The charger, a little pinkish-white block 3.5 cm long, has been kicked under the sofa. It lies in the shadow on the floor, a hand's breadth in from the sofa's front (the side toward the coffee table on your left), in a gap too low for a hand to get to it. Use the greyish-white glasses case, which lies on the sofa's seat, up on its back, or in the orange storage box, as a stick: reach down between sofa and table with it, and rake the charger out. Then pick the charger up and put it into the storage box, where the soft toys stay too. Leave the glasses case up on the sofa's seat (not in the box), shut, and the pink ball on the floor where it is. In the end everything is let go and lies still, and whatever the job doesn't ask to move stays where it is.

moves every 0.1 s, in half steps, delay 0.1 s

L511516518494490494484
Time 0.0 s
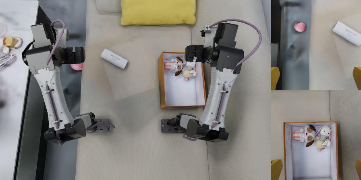C577 R567687330497589545600502503094 L432689326501591541600497503094

L520534535485482487484
L528548551481472481491
L531548557481466477500
L531542559483462477500
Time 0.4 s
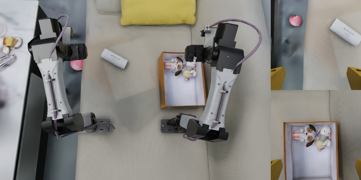C577 R567687330497589545600502503094 L437698332505595530599491512078

L531538561483460477500
L531534563485458479500
L533534563485458477500
L535536560485458475500
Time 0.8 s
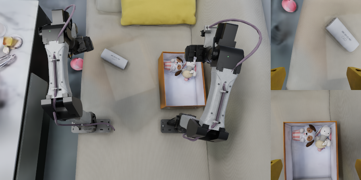C577 R567687330497589545600502503094 L440708340509598516594486531078

L537538560485460473500
L539542558483460473500
L539544558481460473500
L539546554479460473500
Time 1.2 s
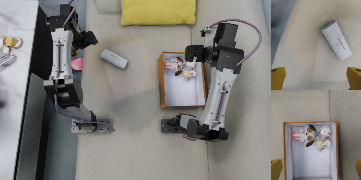C577 R567687330497589545600502503094 L444718348518598506584482551078

L538548548477462471500
L536550544477462471500
L536550542475462471500
L527528531483472479500
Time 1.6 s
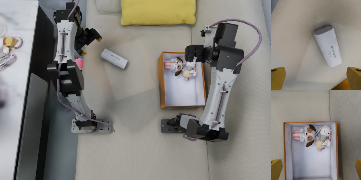C577 R567687330497589545600502503094 L448730354529596495572482567078

L523524529485474481500
L521520529487476483500
L521524531487476483500
L517518523489480484500
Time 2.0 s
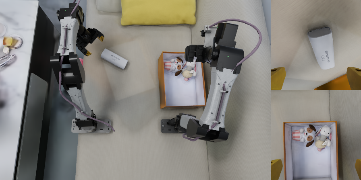C577 R567687330497589545600502503094 L451737357536593489563485576078

L515512521491482486500
L513506521493484488500
L511508522493484488500
L509510520493486488500
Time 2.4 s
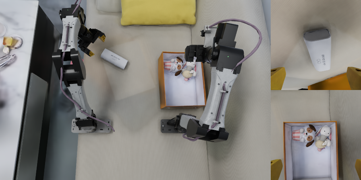C577 R567687330497589545600502503094 L452740358540590485558487580078

L509508520493486488500
L507506520496486490500
L505506520496486490500
L505504520496486490500
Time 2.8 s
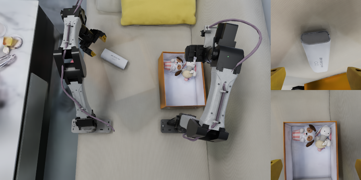C577 R567687330497589545600502503094 L454743359543588483555489583078

L503500518498488492500
L503494516500492494500
L501490514502492494500
L501490514502494496500
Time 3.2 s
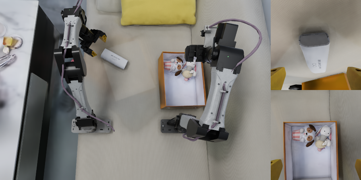C577 R567687330497589545600502503094 L454744360545588482553490584078

L501492512502494496500
L501492514502494496500
L500496510502494496500
L500498506
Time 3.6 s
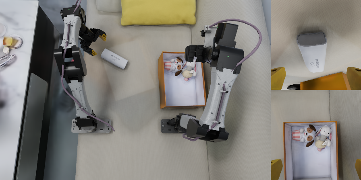C577 R567687330497589545600502503094 L454743361546587484551489585078

hold
hold
hold
L506524496492500498500
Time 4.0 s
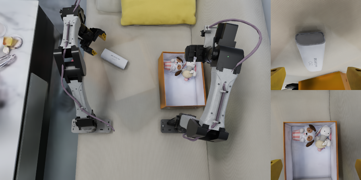C577 R567687330497589545600502503094 L454743361547587484550488586078

L513546487482498499500
L519564483476498497500
L521562481478500499500
L521550483484500499500
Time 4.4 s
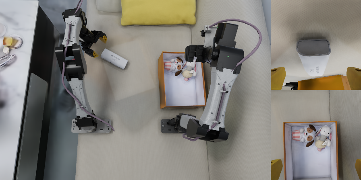C577 R567687330497589545600502503094 L454752360549584477548496588078

L523538485488502499500
L523536483490502498500
L521536481492502500500
L519534479492502500500
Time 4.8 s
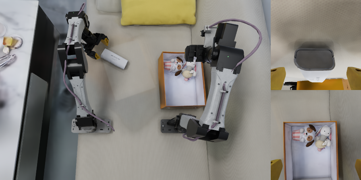C577 R567687330497589545600502503094 L456756359549583475547499588078

L517526479492504500500
L515524481492504500500
L515526483494504500500
L515530481494502500500
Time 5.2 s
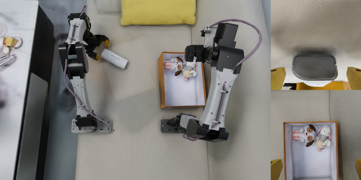C577 R567687330497589545600502503094 L457759359549583474547500588078

L517528479492502500500
L515520479492502498500
L513516483494504498500
L511514483494504500500
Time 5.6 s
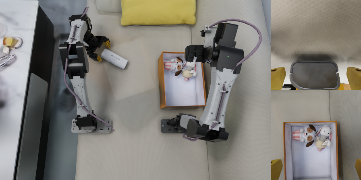C577 R567687330497589545600502503094 L458761358550583473547500588078

L511514483494504500500
L511512485
L511512485
L509510488
L504506492
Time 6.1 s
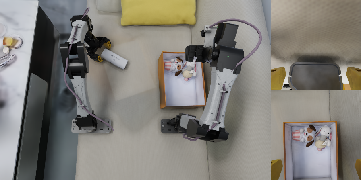C577 R567687330497589545600502503094 L459762357549582471548502588078

L500504496
hold
hold
L498502496
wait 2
L498502498
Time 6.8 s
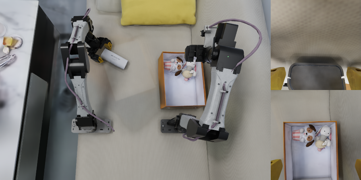C577 R567687330497589545600502503094 L459762357550582471548502588078

L496502498
L496502498
hold
L498502498500500502460
L498502498500500502460
L496500498500500502460
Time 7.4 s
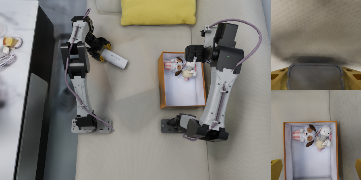C577 R567687330497589545600502503094 L460762357551581471548501588055

L496500498500500502460
L496500498500502504460
L496500498500502504460
R524498489502510500500 L482474499502500504490
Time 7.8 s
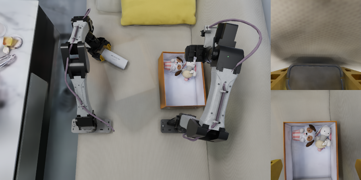C577 R567687330497589545600502503094 L460762357551581471548501588055

R547494476502520498500 L468448499506500506490
R562492465504528498500 L448432500510498508490
R564486459506528498500 L430416507515494511490
R544486466506520498500 L439418515518492507490
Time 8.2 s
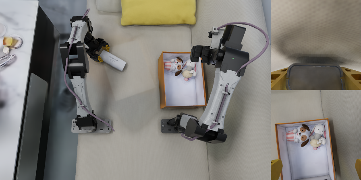C577 R577687327504589546599501489094 L454760354547582468548507588055

R544488464506520498500 L437420519522490509490
R552490462504524496500 L433426519522488509490
R564488455506528496500 L421430516521486513490
R566486455506528496500 L412434512521484515490
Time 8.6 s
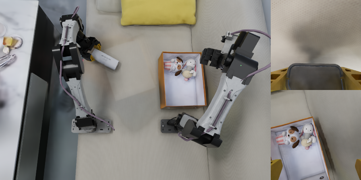C577 R587686321512588546597500474094 L443756354542587474542507590055

R568486455506528496500 L410438510519484515490
R566486459506528496500 L412438508519484517490
R564482461508526496500 L412440508519484517490
R564480463510526496500 L410438510519484519490
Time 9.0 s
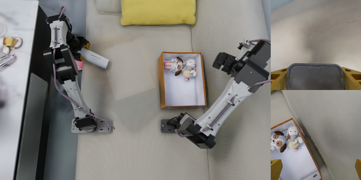C577 R600685313522587543589499455094 L429754353536591478534509593055

R567476467510526496500 L408438512521484519490
R567474469510526494500 L407436516521484521490
R571474473510526494500 L405432520523484521490
R573474473512528493500 L403428522525484523490
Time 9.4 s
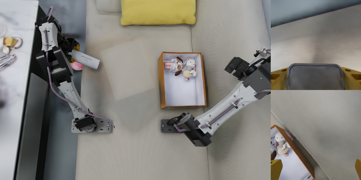C577 R612684306531586540580499439094 L415752351530594482526510596055

R549476484510518496500 L403436518523484523490
R522480497508506496500 L403444514523484525490
R506480506508500496500 L402454512523484527490
R502480508508498496500 L404462508523484527490
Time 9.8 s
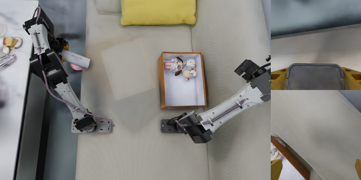C577 R618684303535586538575499433094 L401752351522597487518509598055

R502480508508498496500 L412476498519486525490
R504480508508498496500 L419488488515488523490
R502484506506500498500 L433504483513490521490
R502492504 L443512485513492521490
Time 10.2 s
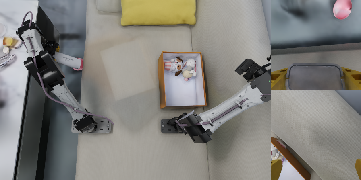C577 R618681304536584540575500434094 L388758349511599493511506599055

L457518484513496519490
L465518484513498517490
L473522485513500515490
L477522487511502514490
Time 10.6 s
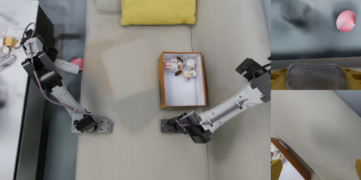C577 R618681304536584541575500434094 L384771344503600494509505599055

L482524491511504514490
L484528493511504512490
L486534493510504508490
L488540493508504504490
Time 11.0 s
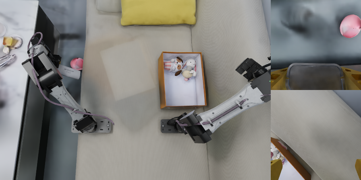C577 R618681304536584541575500434094 L384782341498600497511504599055

L492550490506504500490
L497564488
L505574484502502490490
L507572486501502488490
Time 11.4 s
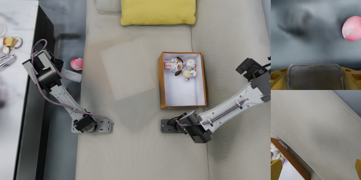C577 R618681304536584541575500434094 L385793338497600497512503599055

L510570492503502482490
L514568497505502478490
L520568503507502472490
L519566513509500468490
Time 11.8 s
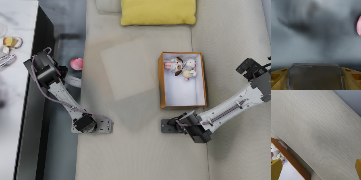C577 R618681304536584541575500434094 L389807331507599491513508599055

L517560527510498463490
L518554533512498459490
L521550531512498457490
L520542533514496459490
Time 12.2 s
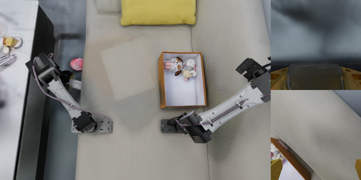C577 R618681304536584541575500434094 L394820329526596488514509599055

L516532535514496465490
L504512538517496475490
L500504540517496479490
L498502536515496481490
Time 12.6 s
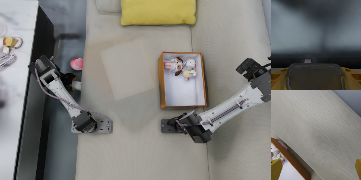C577 R618681304536584541575500434094 L398827329540591487514508599055

L498506534513496483490
L499506530513496483490
L497504530513494483490
L495502530513494485490
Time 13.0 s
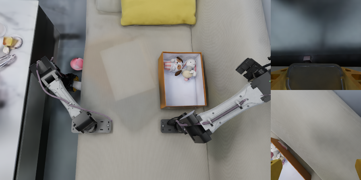C577 R618681304536584541575500434094 L400830329546588487514507599055

L495500532513494485490
L495500530511494485490
L493496532514494489490
L489490531514494493490
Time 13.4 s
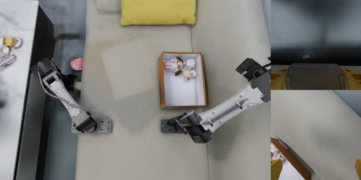C577 R618681304536584541575500434094 L402833329551585487514507599055

L487486533514496495490
L485486531514496495490
L485486531514494495490
L485486533512494495490
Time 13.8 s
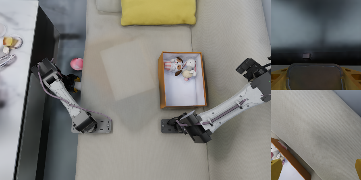C577 R618681304536584541575500434094 L401832329551585488514505599055

L487488527510496496490
L493492518508498498490
L502498506
hold
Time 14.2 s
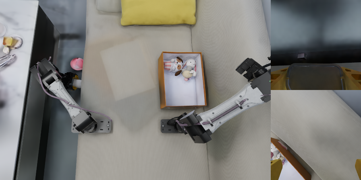C577 R618681304536584541575500434094 L400831333553585493512500599055

hold
L502500496
L502500496
L502500496
L502500496
L502500496
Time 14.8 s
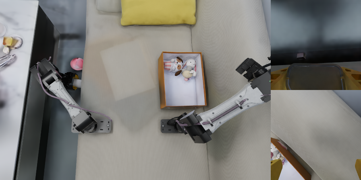C577 R618681304536584541575500434094 L400831333553585493512500599055

hold
hold
hold
hold
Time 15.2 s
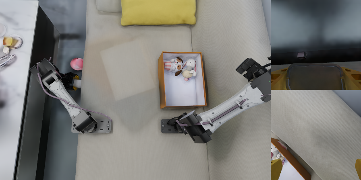C577 R618681304536584541575500434094 L400831332553584493512500599055

L502526498500498504490
L508552494
L519574483496498504490
L529588473492498504490
L529590479494496506490
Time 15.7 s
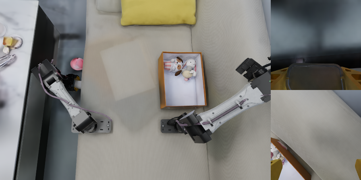C577 R618681304536584541575500434094 L402841331551586495512498599055

L527584485494496506490
L540576490494498504490
L548574496496500504490
L558564501496502502490
